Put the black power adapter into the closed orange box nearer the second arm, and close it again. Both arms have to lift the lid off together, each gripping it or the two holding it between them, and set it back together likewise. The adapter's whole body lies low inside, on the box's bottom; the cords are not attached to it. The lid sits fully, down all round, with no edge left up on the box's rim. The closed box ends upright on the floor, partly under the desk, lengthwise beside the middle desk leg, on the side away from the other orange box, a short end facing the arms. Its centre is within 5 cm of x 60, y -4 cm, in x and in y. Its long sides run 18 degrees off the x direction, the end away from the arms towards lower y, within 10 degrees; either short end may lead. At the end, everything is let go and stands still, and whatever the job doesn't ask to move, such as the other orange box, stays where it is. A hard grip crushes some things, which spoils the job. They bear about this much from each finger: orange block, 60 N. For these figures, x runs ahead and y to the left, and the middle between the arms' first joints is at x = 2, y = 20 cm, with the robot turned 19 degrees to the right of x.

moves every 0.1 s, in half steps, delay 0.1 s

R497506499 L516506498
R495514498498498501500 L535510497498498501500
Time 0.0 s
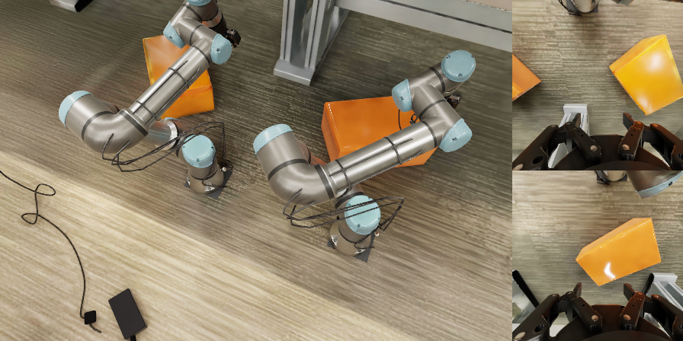C559 R638726454521588542410502543088 L469729534517590541409499541088

R492524495496496501500 L566520494496494501500
R489530494494492502500 L593528492494492502500
R484540491491490504500 L631540488491488504500
R480548488489486504500 L658548487487484505500
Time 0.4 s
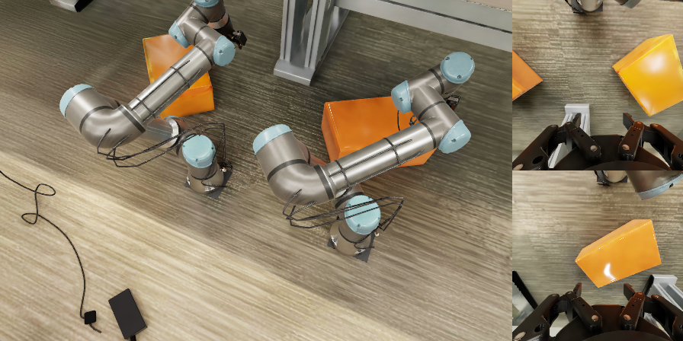C559 R638728454520589541409502541088 L476731533516590540408499540088

R478556487487484505500 L684554483485480506500
R475562486483480506500 L700558481481478507500
R472570483479476508500 L712560478479474506500
R469576482478472509500 L717562479477472507500
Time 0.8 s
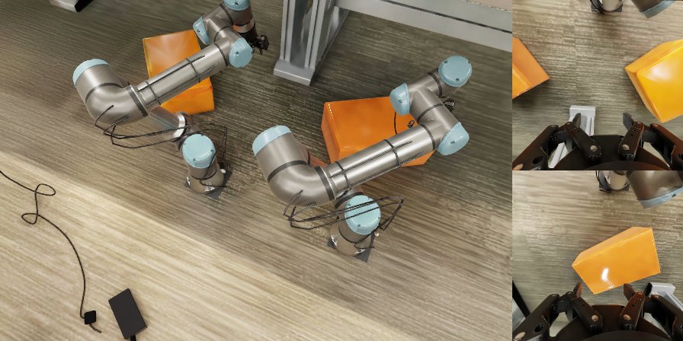C559 R635735452516591537406502535088 L496737532511593535406499533088

R469584480474468510500 L721564477477470507500
R466586479471466509500 L722566477474468506500
R466590479469464508500 L722566477474468506500
R466592479467462508500 L722568477472466504500
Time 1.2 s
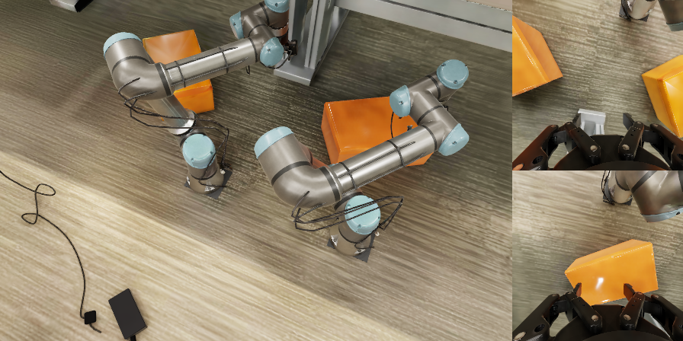C559 R632744450508595529403501523088 L522745529505596527402499521088

R466594479466460507500 L722568477473466502500
R468598478465460505500 L722568477473468502500
R471598479467462504500 L722568477473468502500
R473598480468464501500 L723568479475470501500
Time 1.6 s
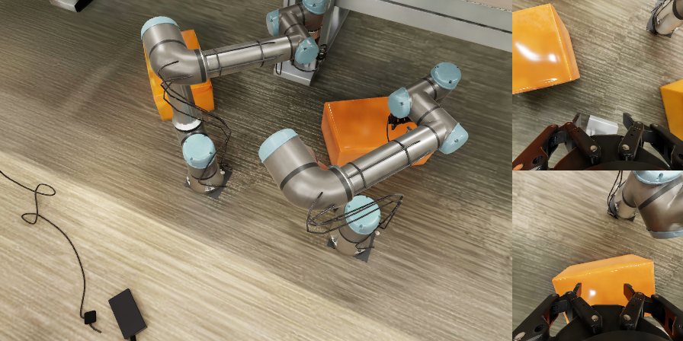C559 R628755447502599517400501507088 L549752527501599516400500508088

R476594483472470500500 L723568479477472500500
R480590486477474500500 L723568479478474500500
R486584491481480501500 L723568479480478499500
R488578492487484499500 L723568479482480498500
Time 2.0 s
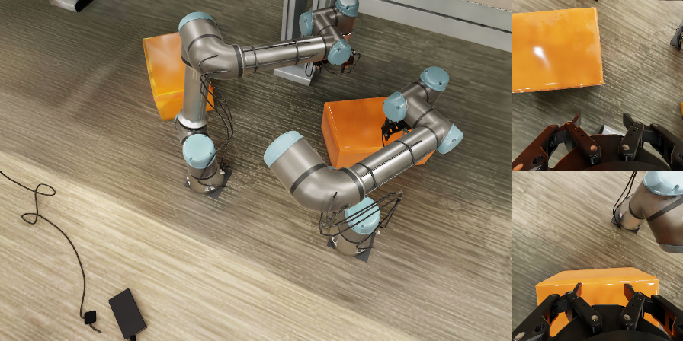C559 R625766445500600505400500494088 L576760524499600506400500496088

R492570495491490499500 L711570479489486498500
R494562496496494500500 L696574480493490498500
R495554498 L661582483496494500500
R497548499 L628590487
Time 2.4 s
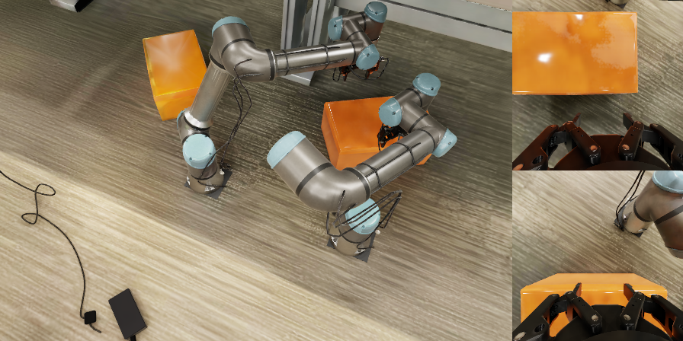C559 R624775445500600501401500489088 L601768522500600501401500489088

R497538499 L586584490
R499532498 L554574494
R499522498 L531552497
R500514500 L516534498
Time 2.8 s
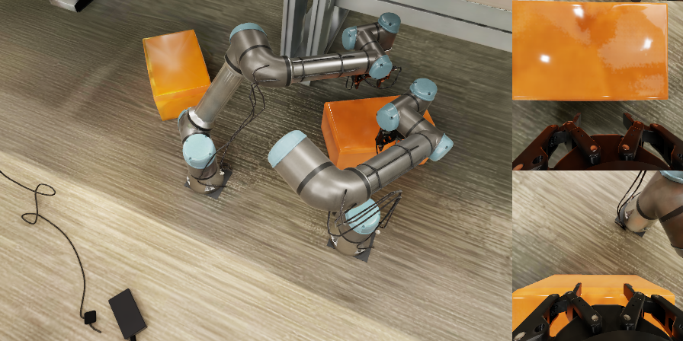C559 R623780444500600500401500489088 L613778521500600500401500488088

R500508500 L508520499
R500504500 L504512499
L502506499
L502504499
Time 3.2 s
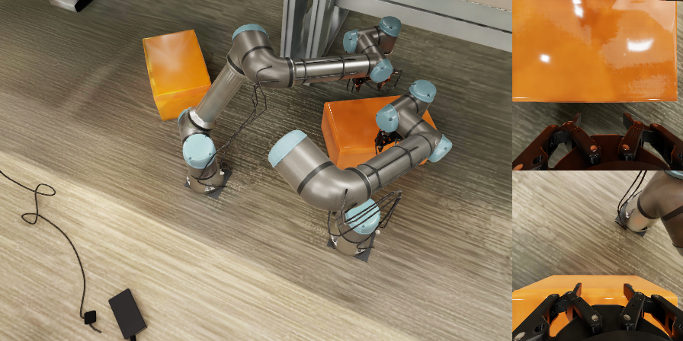C559 R623781444500600500401500489088 L614781521500600500401500488088

hold
hold
hold
hold
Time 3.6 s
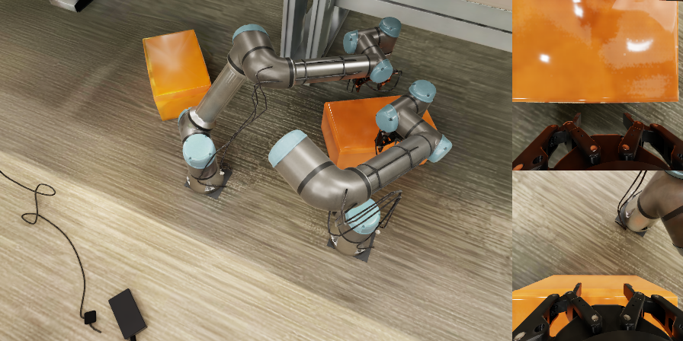C559 R623781444500600500401500489088 L614782521500600500401500488088

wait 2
R499508503 L499506498
R499516503 L497516499
R500516504 L497516499
R500522504 L497522497
R500524504 L499526496
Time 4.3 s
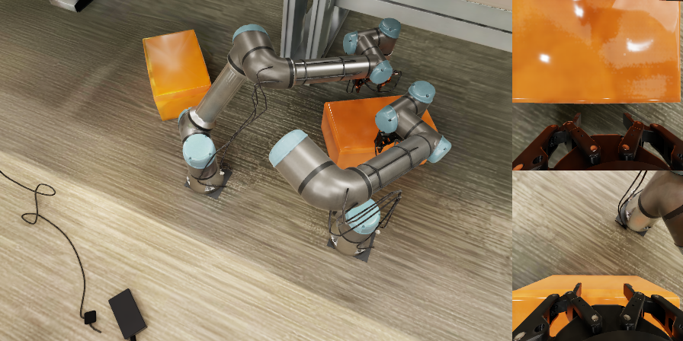C559 R623783445500600500401500488088 L615783521500600500401500488088

R499520503 L499522496
R499522503 L499524498
R501524502 L499526498
R501520502 L499522498
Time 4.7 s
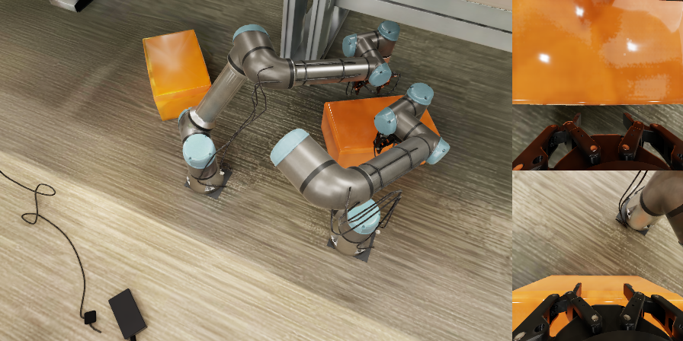C559 R623785445500600500401500488088 L615785520500600500401500488088

R501522502 L499524498
R500524504 L499526496
R498522507 L499524492
R498518511 L499522487
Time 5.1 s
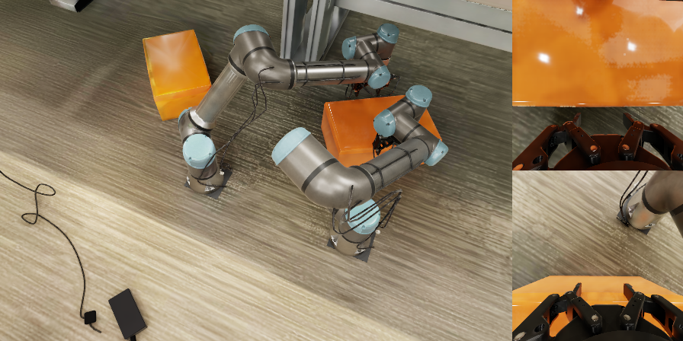C559 R623788445500600500401500488088 L615788520500600500401500488088

R499512513 L501516485
R498508516 L501510485
R499504513 L499506487
R499502509 L499502492
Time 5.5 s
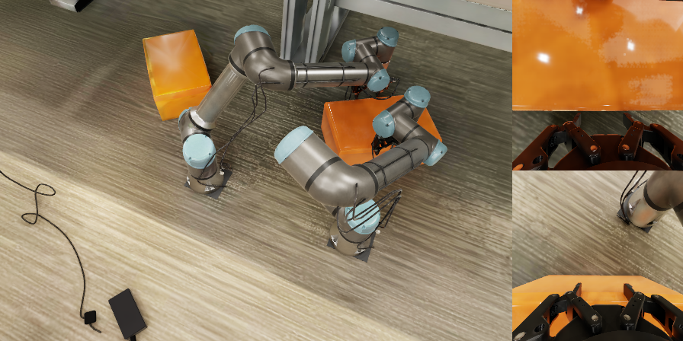C559 R623790447500600500401500488088 L615790519500600500401500488088

R500500506 L498500494
R500498506 L499498496
R501498504 L499498496
R501498504 L499500496
R501498504 L499500496
R501498504 L499500496
R501498504 L499498496
R500498506 L498498494
R500486506 L500486494
R500474506 L500476494
R500452506 L498454494
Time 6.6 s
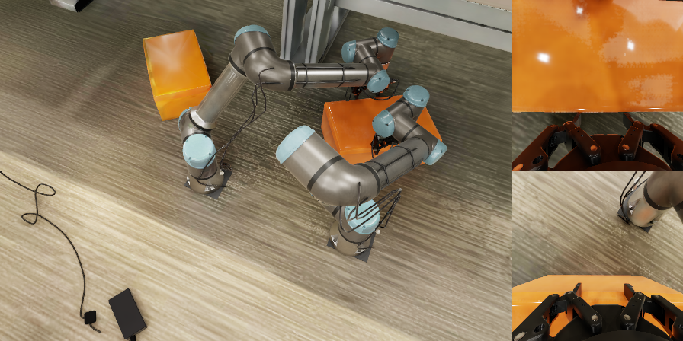C559 R623790447500600500401500488088 L615790518500600500401500488088

R500432506 L500434494
R490424508 L488424496
R481420512 L476422499
R460434518502496499500 L448436503500496500500
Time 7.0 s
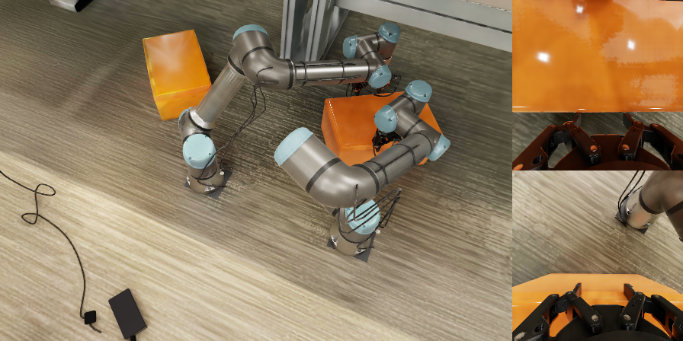C559 R622784447499600499401499488088 L614784519500600500401500488088

R442448522502492499500 L421450507500494500500
R421466528502486499500 L387468511500488500500
R405478532502482499500 L359482513498484501500
R393486539502476499500 L335490516498478501500
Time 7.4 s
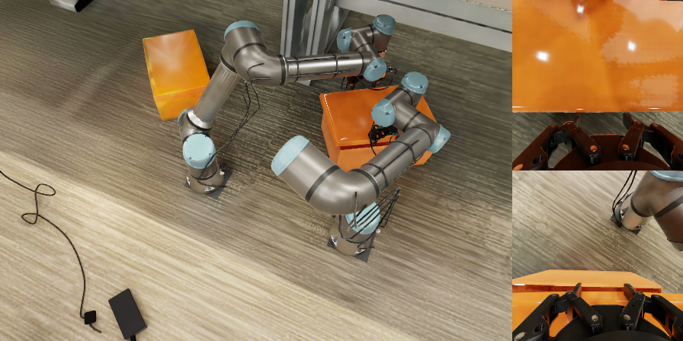C559 R616778449499600499401499485088 L606777520500600501401500485088

R385490542502474499500 L318496516497474499500
R382492545502470499500 L307498516497470499500
R381494548502466499500 L300500515497468499500
R382494550502464499500 L297500512499464498500
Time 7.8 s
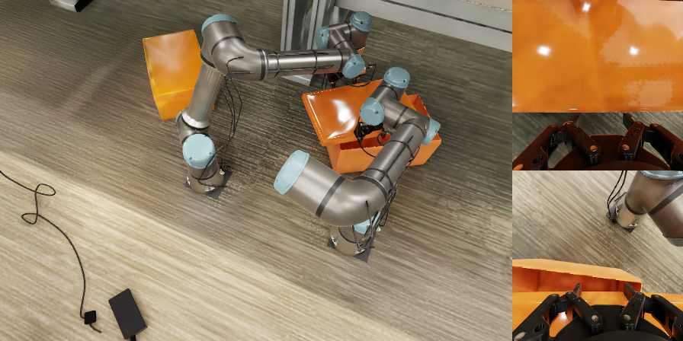C559 R602777453500600499403499475088 L585777523500600500403500475088

R383494553502462499500 L294500511500462500500
R382494556502462499500 L293500509500462500500
R383494558503460501500 L295500506500460500500
R382496560504460500500 L294500504500460500500
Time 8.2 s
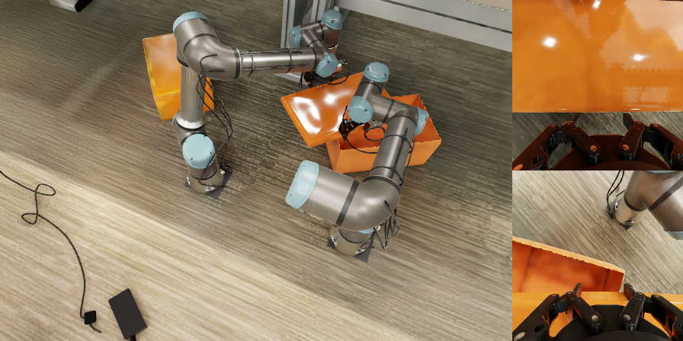C559 R588777459500600498408499460088 L560776525500600501408500460088

R383496562504460500500 L296500504499460498500
R380496566503460501500 L298500503499460498500
R378494566503460501500 L299500502499462498500
R376496567503462501500 L301502501497462499500
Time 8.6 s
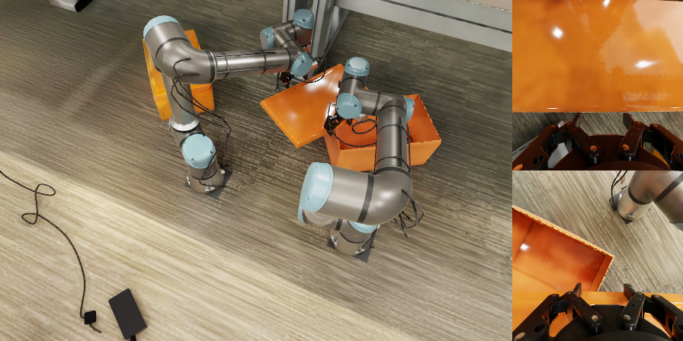C559 R575777466500600499416500445088 L536776526500600501416500445088

R371496567503464501500 L303502501498464501500
R369496565503466501500 L306502502498466501500
R367496566503468501500 L308502503498468501500
R370502563502472499500 L322508504500472500500
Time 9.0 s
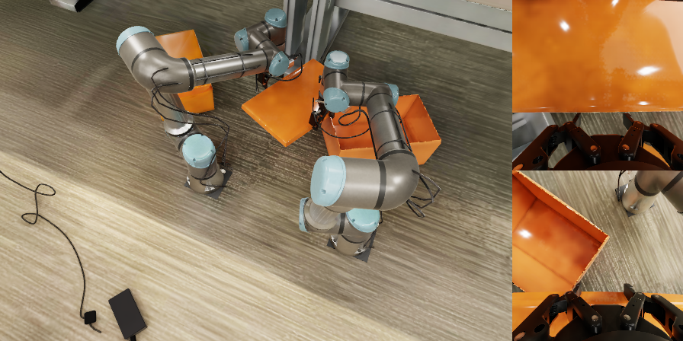C559 R560777473500600499426500433088 L512776527500600500426500433088

R374510557502476499500 L332516504500474500500
R388532549500480500500 L358536505500480500500
R402550542503486501500 L383554507500486500500
R426580531501490502500 L414584505500492500500
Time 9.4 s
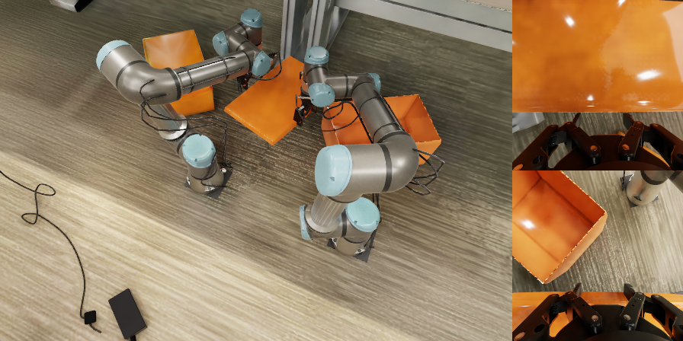C559 R545779480501600499433500425088 L492778528499600500433500425088

R447604523 L441608503
R465628514 L464632501
R478646509 L480650499
R485654506 L490658497
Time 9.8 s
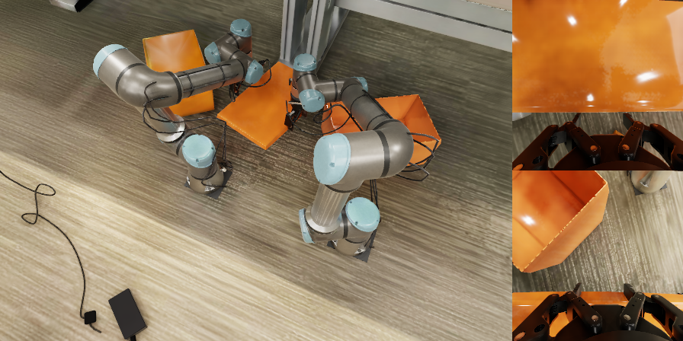C559 R538790483501600499436500423088 L484790529499600501436500423088

R491658504 L494662496
R493650503 L498654494
R494640502 L498644494
R494620502 L498624494
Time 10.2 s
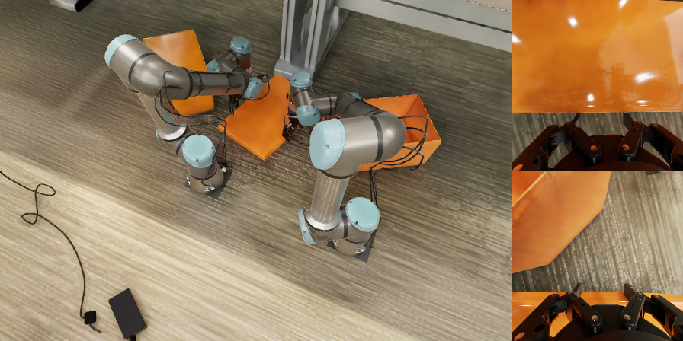C559 R538809483500600499436499423088 L483809529499600501436500423088

R495604504 L500608494
R495580504 L500584496
R495562504 L500564496
R495538504 L500542496
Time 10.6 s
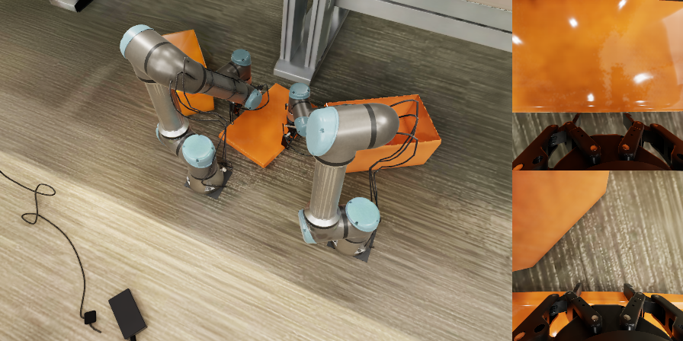C559 R537823483500600499436499423088 L483822529499600501436500423088

R495522504 L500526496
R495510504 L500514496
R495504504 L500508496
R497500503 L500504496
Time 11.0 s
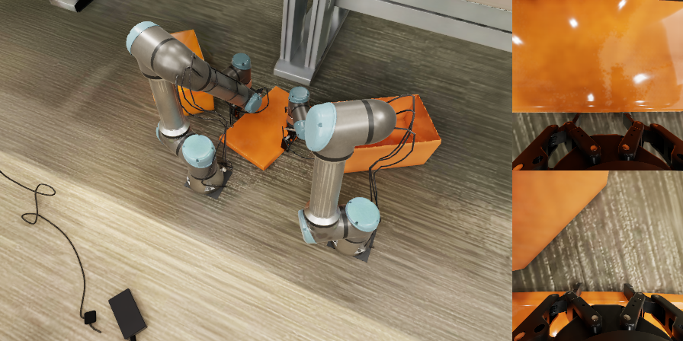C559 R537826483500600499436499423088 L483826529499600501436500423088

R497498503 L500502496
R497498503
R497498503
R506496498 L494502502
R515494490 L488502507
R513470491 L488502509
R513446491 L488500509
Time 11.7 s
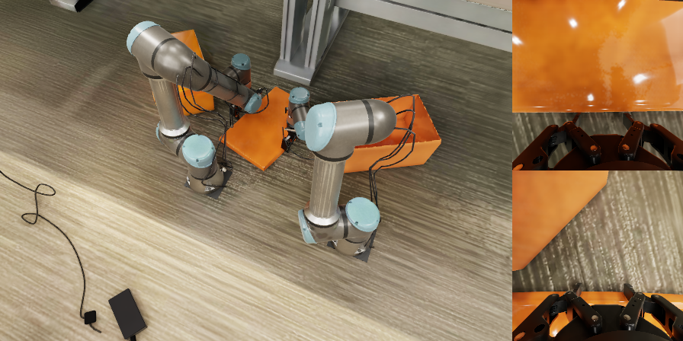C559 R538827482500600499436499423088 L482826529499600500435500424088

R508408493 L491500505
R504376494 L495500504
R496342484
R490318468
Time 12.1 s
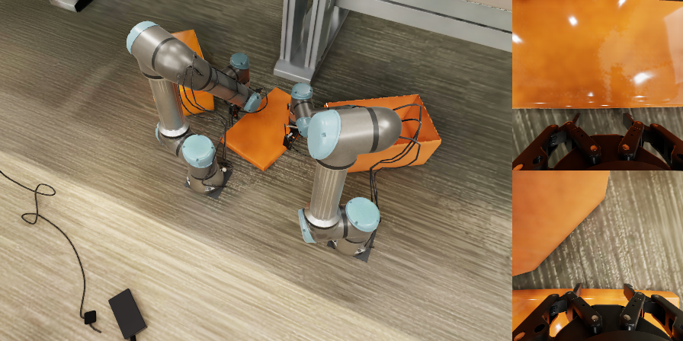C559 R539818481500600499436499423088 L481826530499600500435500424088

R476318432
R465324402
R449352361
R439376331503500503500
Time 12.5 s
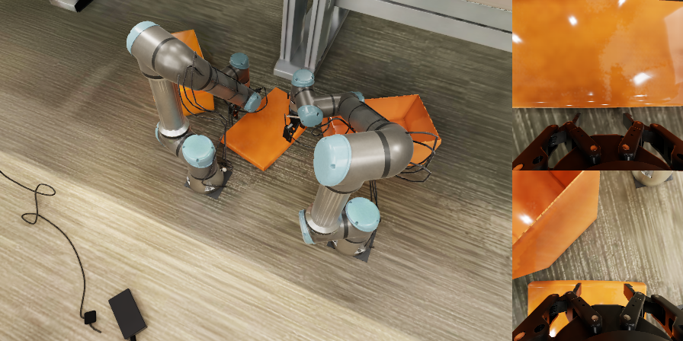C559 R537797474500600499436499423088 L481826530499600500435500424088

R431400308507498506500
R425420293508496510500
R414432289511492513500
R404438288512492515500
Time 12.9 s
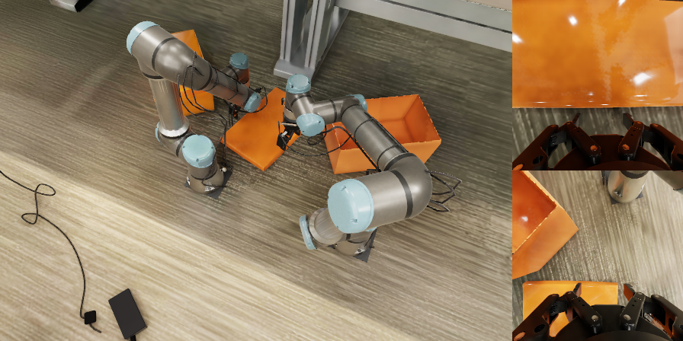C559 R528783453498600501437500423088 L481826530500600500435500424088

R389444294513490518500
R376448301514488520500
R361452311515488522500
R349454320515486522500
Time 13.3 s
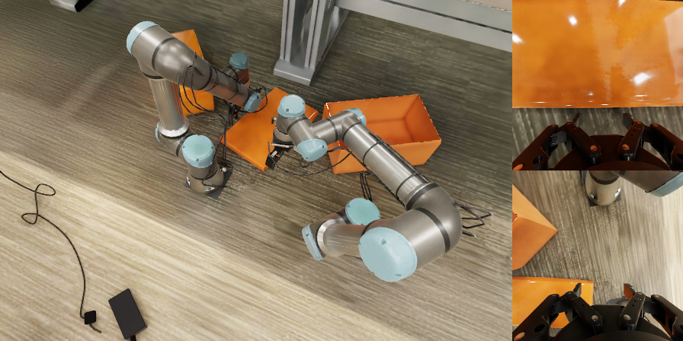C559 R515776428491599507440500420088 L481826530500600500435500424088

R334456330516486524500
R324460338516486524500
R313460349516486526500
R305464356516486526500
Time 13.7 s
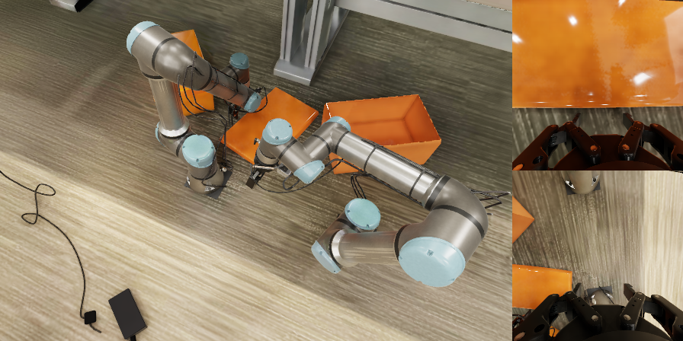C559 R496772408482597513445500417088 L481826530500600500435500424088

R298466364514486527500
R292468370514488527500
R289470373514488525500
R287472376512488525500
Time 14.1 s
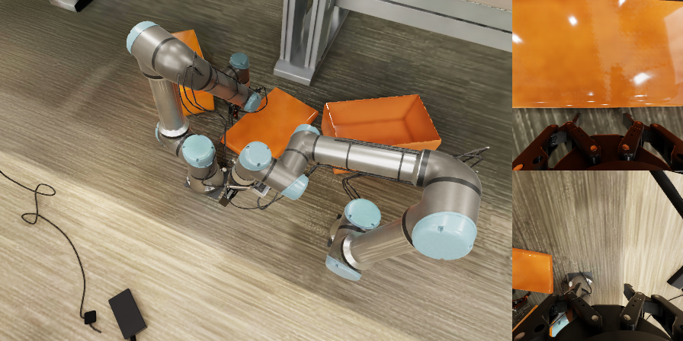C559 R472768392471594518449501414088 L481826530499600500435500424088

R291474381511490524500
R297476383510490522500
R316478395508492516500
R336480407508492514500
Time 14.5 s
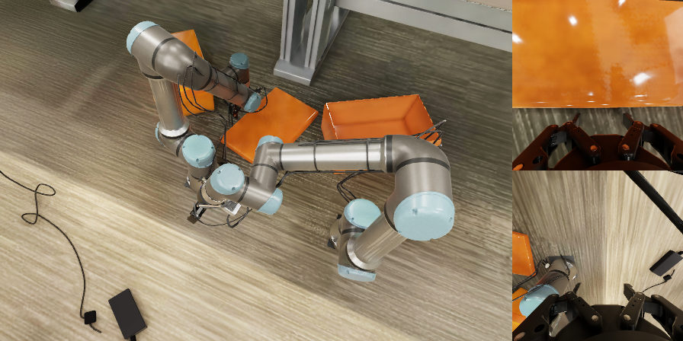C559 R447765378461590521453500412088 L481826530499600500435500424088

R368484424504494511500
R393486440503496507500
R428490459502498506500
R454492475
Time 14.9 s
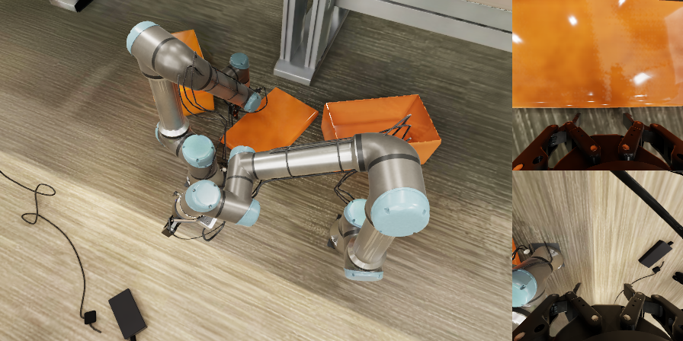C559 R430763368457587522456500410088 L481826530499600500435500424088

R475494486
R487496494
R493496498
R496496500
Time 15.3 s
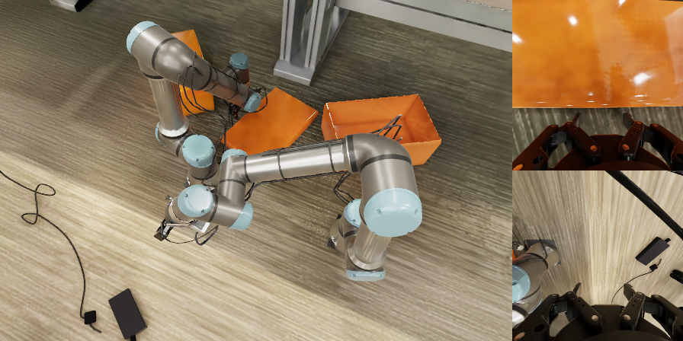C559 R426762366456587522456500410088 L481826530499600500435500424088

hold
hold
hold
hold
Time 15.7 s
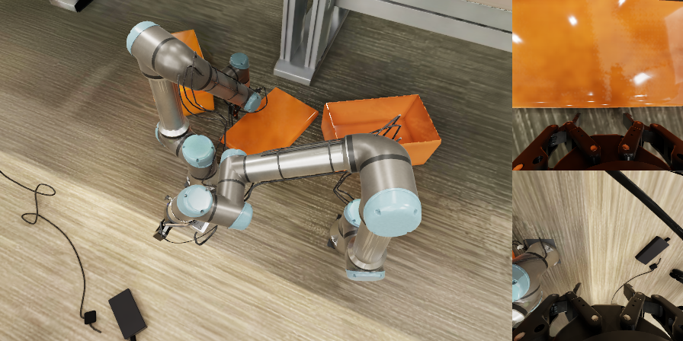C559 R426762366455587522456500410088 L481826530499600500435500424088

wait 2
R493512488499502498500
R484522474499504496500
R467540448495510491500
R453554428492516486500
R434574401488524479500
R419590379483532472500
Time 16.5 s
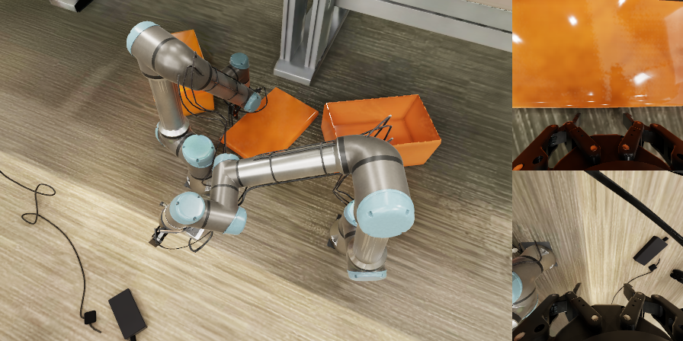C559 R422766361459588522453500412088 L481826530499600500435500424088

R408604360478540466500
R403614347473548463500
R398620340470552460500
R398624334466554462500
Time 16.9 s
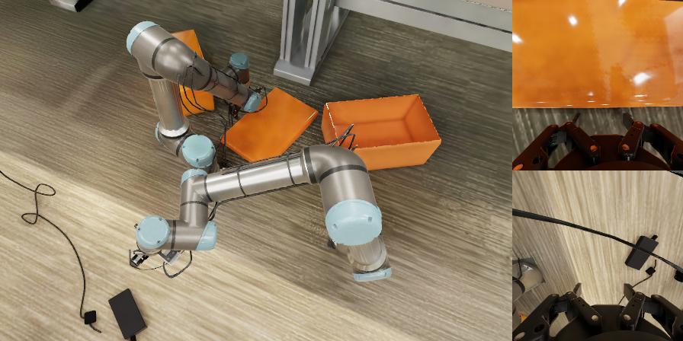C559 R412777346474595519440499420088 L481826530499600500435500424088

R395624333465552464500
R395626333466550466500
R404626344470542473500
R411626357474534478500
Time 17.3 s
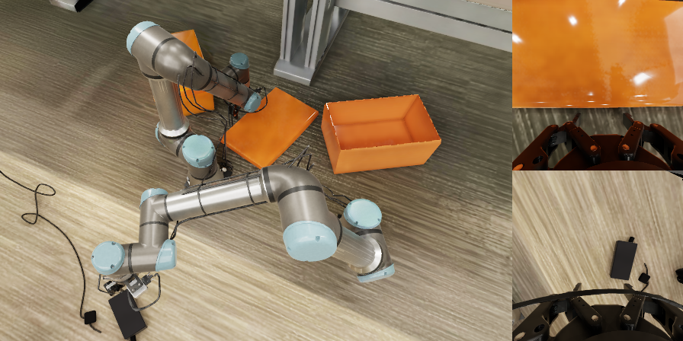C559 R399792326492599509424499435088 L481826530499600500435500424088

R431626387483524485500
R447626413490514491500
R468610444493508494500
R480594465
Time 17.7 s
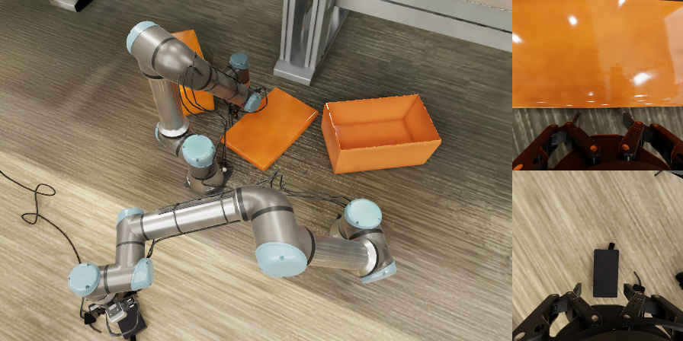C559 R389806311499600501417500444088 L481826530499600500435500424088

R488564481
R494540490
R498522494
R499512496
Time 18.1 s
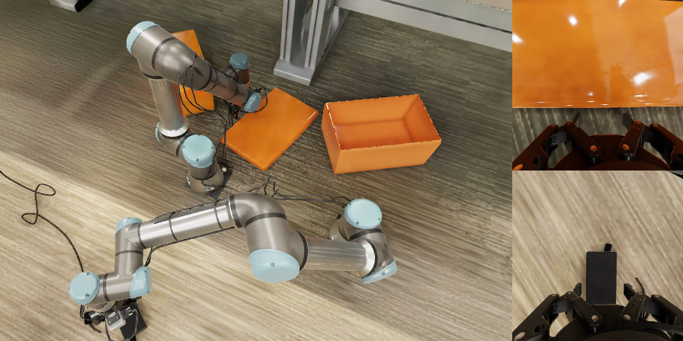C559 R387815308501600500416500445088 L481826530499600500435500424088

R499506498
hold
hold
hold
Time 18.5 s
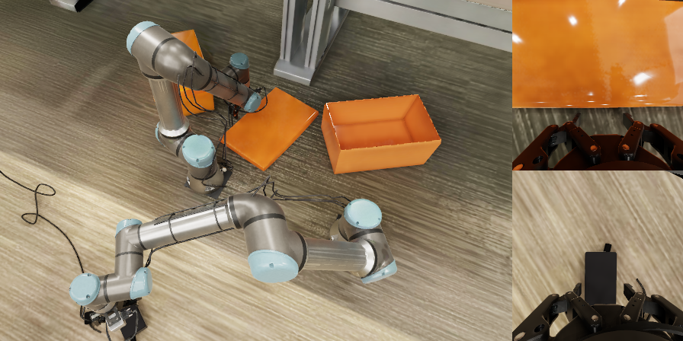C559 R387817308501600500416500446088 L481826530499600500435500424088

hold
hold
hold
hold
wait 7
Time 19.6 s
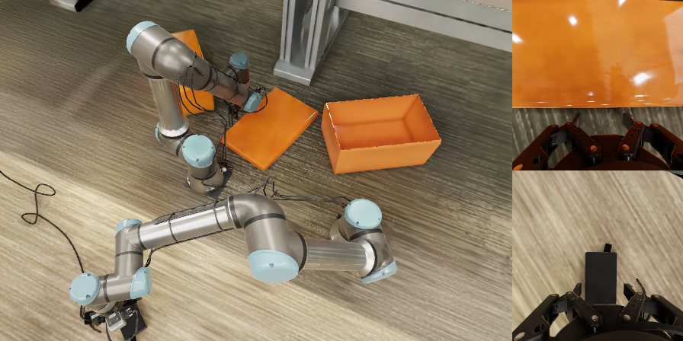C559 R387816308501600500416500445088 L481826530499600500435500424088

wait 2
R502508499
R504516500
R504524500
R506530500
R504532500
R504536500
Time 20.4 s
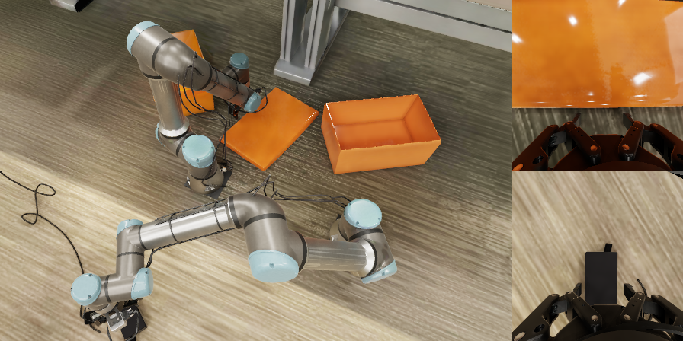C559 R387818308500600500416500445088 L481826530499600500435500424088

R504538500
R504542500
R504544500
R504544500
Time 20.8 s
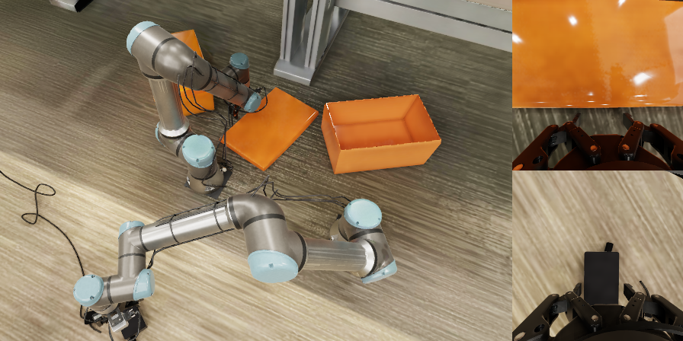C559 R388821308500600500416500445088 L481826530499600500435500424088

R504536500
R504528500
R504520500502500499470
R504514500502500499470
